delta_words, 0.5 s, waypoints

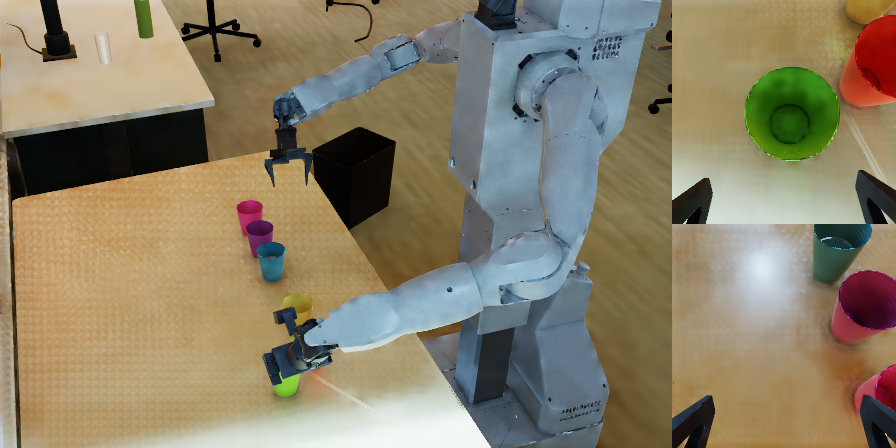R -130 1149 1892, 9 71 -70, -99 0 -13, 90. L -96 1182 1195, -27 82 51, 89 1 46, 88. Base. Head 0 55. Camera 1306, 0 56 83, 100 0 0

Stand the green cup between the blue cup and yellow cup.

R right 0 tipaway 0 open 1 L left 5 down 45 away 37 tipaway 0 open 2 B500500500
